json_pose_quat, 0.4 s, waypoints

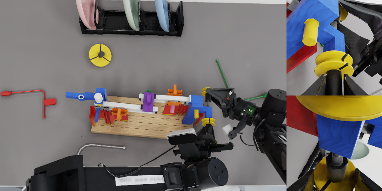R 334 -228 145, 61 73 -30, 0 38 93, 38. L 219 -208 144, 83 -42 -37, -7 -73 68, 15. Camera -5 9 853, 42 -4 -91, 0 -100 4
{"right": {"position": [0.334, -0.228, 0.145], "rotation": [0.265, 0.181, 0.787, 0.528], "gripper": 0.038}, "left": {"position": [0.219, -0.208, 0.144], "rotation": [0.339, 0.813, 0.147, 0.450], "gripper": 0.015}}

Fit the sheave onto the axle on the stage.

{"right": {"position": [0.328, -0.224, 0.144], "rotation": [0.229, 0.177, 0.789, 0.542], "gripper": 0.000}, "left": {"position": [0.229, -0.205, 0.147], "rotation": [0.334, 0.810, 0.158, 0.454], "gripper": 0.000}}
